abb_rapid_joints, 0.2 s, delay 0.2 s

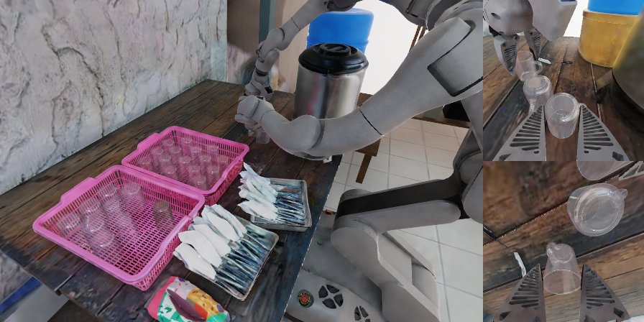R joints 54 -30 -153 -70 -8 12 31, 656 -360 72, 33 -19 -92, 48 88 -1, 82. L joints 12 10 53 -71 -7 28 -47, 518 -220 66, 9 -76 -64, -99 -11 0, 69. Camera 150 787 681, 35 -72 -60, -90 -43 0
T_ROB_R: MoveAbsJ [54.0,-30.2,-153.1,-69.9,-8.0,12.4,31.3], vmax, fine, tool0;
T_ROB_R: g_MoveTo 81.5;
T_ROB_L: MoveAbsJ [12.4,10.3,53.0,-70.6,-6.7,28.3,-47.4], vmax, fine, tool0;
T_ROB_L: g_MoveTo 68.8;

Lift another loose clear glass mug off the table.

T_ROB_R: MoveAbsJ [54.2,-30.5,-153.1,-70.7,-8.2,11.7,31.0], vmax, fine, tool0;
T_ROB_R: g_MoveTo 94.2;
T_ROB_L: MoveAbsJ [12.3,10.7,52.9,-71.6,-6.8,28.9,-47.6], vmax, fine, tool0;
T_ROB_L: g_MoveTo 62.2;
